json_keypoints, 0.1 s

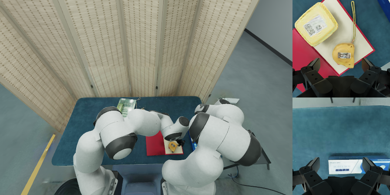R 395 -513 146, -1 0 -100, -100 -4 1, 85. L 280 -250 101, 2 2 -100, -56 -83 -2, 85. Camera -112 -48 1077, 65 3 -76, 6 -100 0
{"right": {"points": [395.9, -513.3, 265.8, 447.7, -510.7, 145.6, 342.8, -515.1, 146.1]}, "left": {"points": [278.5, -252.1, 220.8, 251.0, -293.4, 99.6, 310.0, -206.7, 102.1]}}

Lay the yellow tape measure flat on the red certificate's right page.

{"right": {"points": [394.1, -511.7, 266.0, 446.2, -509.1, 145.9, 341.3, -513.7, 146.2]}, "left": {"points": [277.7, -209.3, 243.7, 248.7, -252.6, 123.6, 307.5, -165.6, 123.9]}}
